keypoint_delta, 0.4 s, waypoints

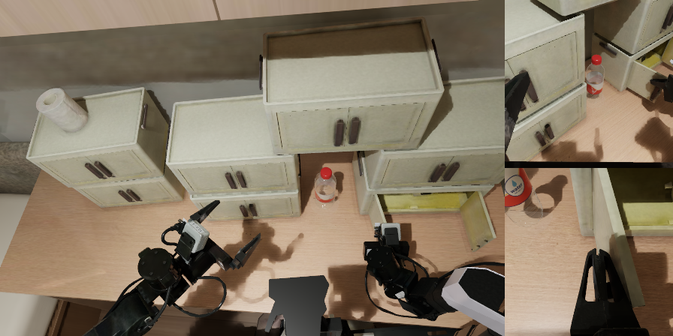R 187 925 296, 1 48 88, 100 2 -2, 0. L -141 645 240, 66 16 74, 75 -1 -67, 110. Camera 1059, -14 87 48, 99 16 0

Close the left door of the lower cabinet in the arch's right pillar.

R554500535517503500517502497 L500500500504498497497498503
